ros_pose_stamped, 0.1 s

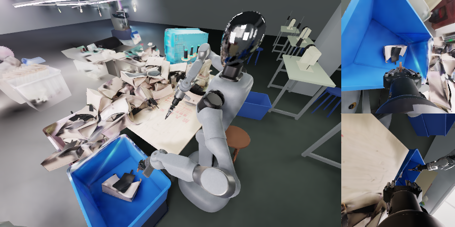R 324 164 192, 9 69 -72, -44 68 59, 44. L 272 538 7, 56 16 -81, 80 16 58, 11. Camera -168 753 928, 45 -59 -67, -79 -61 1
right_pose: {position: {x: 0.3238, y: 0.1644, z: 0.1915}, orientation: {x: -0.194, y: 0.906, z: 0.353, w: 0.127}}
right_gripper: {position: 0.0439}
left_pose: {position: {x: 0.2716, y: 0.5375, z: 0.0071}, orientation: {x: 0.597, y: 0.742, z: 0.251, w: 0.176}}
left_gripper: {position: 0.0106}

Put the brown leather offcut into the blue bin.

right_pose: {position: {x: 0.3239, y: 0.1644, z: 0.1915}, orientation: {x: -0.194, y: 0.907, z: 0.352, w: 0.127}}
right_gripper: {position: 0.0447}
left_pose: {position: {x: 0.2538, y: 0.5752, z: -0.0499}, orientation: {x: 0.533, y: 0.803, z: 0.233, w: 0.132}}
left_gripper: {position: 0.0000}
